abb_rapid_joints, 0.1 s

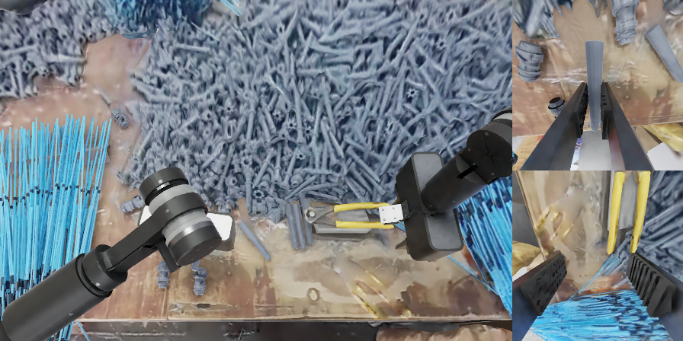R joints -49 77 60 -87 32 116 -59, 527 -240 124, 0 0 -100, 100 1 0, 60. L joints -120 -99 145 -81 -20 106 -50, 512 120 61, 0 0 -100, -14 -99 0, 13. Camera 348 5 746, 42 1 -91, 0 -100 -1
T_ROB_R: MoveAbsJ [-49.0,76.7,60.5,-86.7,32.2,116.2,-59.3], vmax, fine, tool0;
T_ROB_R: g_MoveTo 60.4;
T_ROB_L: MoveAbsJ [-120.3,-99.1,144.7,-81.5,-20.0,105.9,-50.2], vmax, fine, tool0;
T_ROB_L: g_MoveTo 13.2;

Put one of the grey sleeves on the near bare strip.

T_ROB_R: g_MoveTo 60.1;
T_ROB_L: MoveAbsJ [-117.9,-104.1,147.8,-82.3,-17.4,107.7,-57.3], vmax, fine, tool0;
T_ROB_L: g_MoveTo 0.0;
